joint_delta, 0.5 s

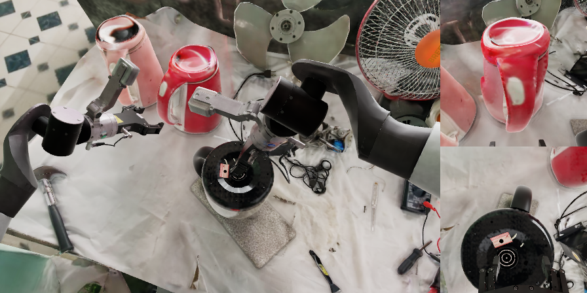R joints 107 23 -111 -94 90 58 14, 410 5 256, 7 25 -97, 96 -27 0, 61. L joints -16 54 24 -98 -46 46 -13, 512 258 167, 61 -36 -71, -51 -86 0, 65. Camera 129 1 901, 42 8 -91, 18 -98 0

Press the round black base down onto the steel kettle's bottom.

R535488465469580474446496 L500500500500500500500501
